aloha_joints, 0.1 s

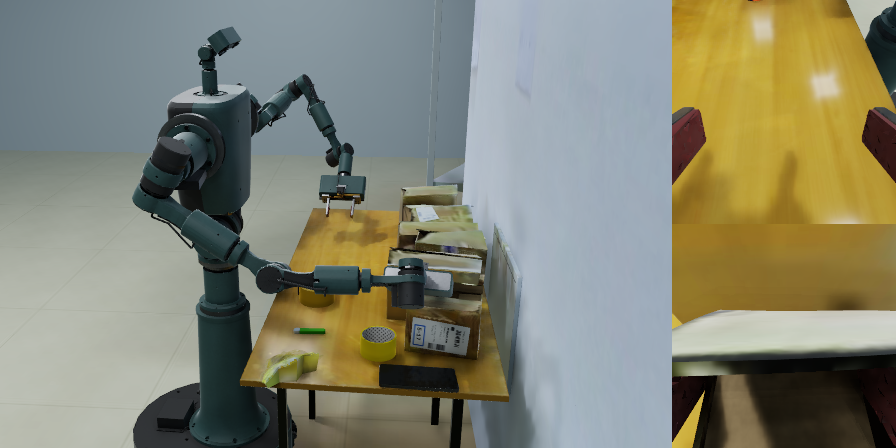R joints 151 -81 71 32 -107 82 -83, 572 -244 122, 12 80 -59, 99 -15 1, 57. L joints -42 12 97 -110 13 -44 -45, 307 360 105, -1 -82 -57, -100 2 0, 72. Camera 521 -1775 850, -10 93 -34, 99 11 0
[-0.740, 0.214, 1.696, -1.923, 0.224, -0.774, -0.780, 0.84, 2.638, -1.414, 1.245, 0.553, -1.861, 1.430, -1.452, 0.67]

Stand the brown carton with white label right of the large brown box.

[-0.740, 0.214, 1.696, -1.923, 0.224, -0.774, -0.780, 0.83, 2.647, -1.418, 1.243, 0.525, -1.857, 1.433, -1.468, 0.59]
